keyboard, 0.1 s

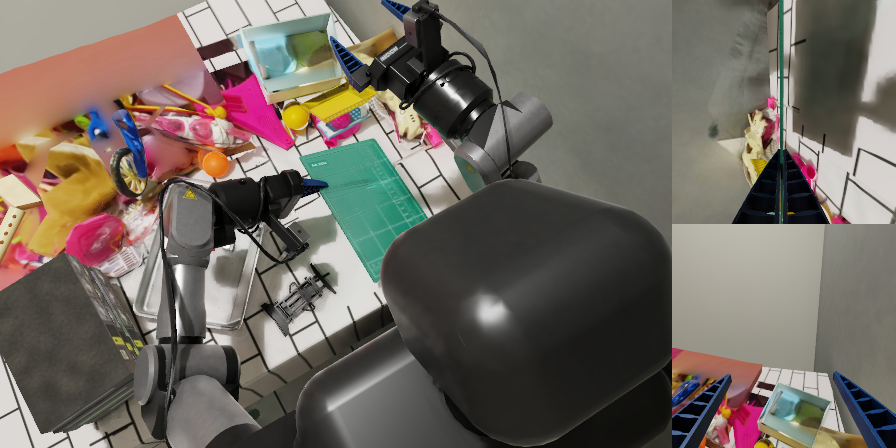R 40 595 486, -65 9 75, 75 1 66, 101. L -29 872 329, 81 48 34, -42 87 -25, 2. Camera 1004, 0 96 27, 100 0 0

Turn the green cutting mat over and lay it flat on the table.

L> a2 f4 w1 x2
